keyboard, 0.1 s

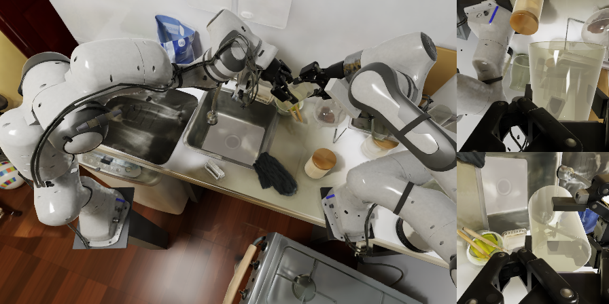R 238 692 532, -56 78 28, -75 -62 25, 65. L 220 717 529, 74 62 -25, 18 17 97, 70. Camera 1070, 0 91 41, 100 0 0

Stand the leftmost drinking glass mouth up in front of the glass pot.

R> z23 L> x41
